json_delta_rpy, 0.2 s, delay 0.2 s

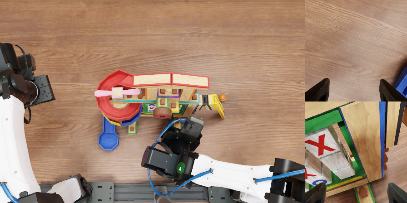R 214 -64 113, 85 -14 -51, -29 -93 -22, 65. L 273 345 221, 29 8 -95, 31 -95 1, 52. Camera 26 42 910, 31 -2 -95, -1 -100 2

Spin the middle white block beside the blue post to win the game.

{"right": {"position": {"x": 5.3, "y": 0.1, "z": 0.3}, "rotation": {"roll": 0.1, "pitch": 0.0, "yaw": -0.1}}, "left": {"grip": 0.57}}
